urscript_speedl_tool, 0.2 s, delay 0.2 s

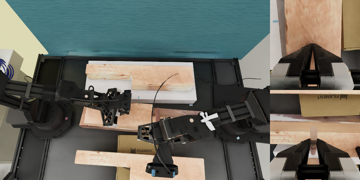R 85 660 74, 3 100 3, -100 3 7, 11. L -53 754 183, 49 87 -4, -7 -1 -100, 0. Camera 915, 0 94 35, 100 0 0

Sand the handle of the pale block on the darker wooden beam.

speedl(in_tool([0.003, -0.173, 0.003, -0.01, 0.00, 0.01]), a=5) # right
rq_move(255) # right
speedl(in_tool([-0.002, 0.001, 0.004, 0.01, 0.00, -0.02]), a=5) # left
rq_move(255) # left
